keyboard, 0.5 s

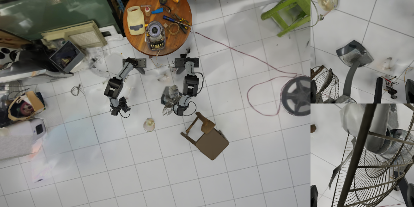R 185 1414 -102, 8 100 0, -77 6 64, 97. L -332 1437 -126, 29 95 -10, -50 24 84, 98. Camera 1320, -4 100 -8, 100 4 0

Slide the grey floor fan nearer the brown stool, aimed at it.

R> a1 r68 s2
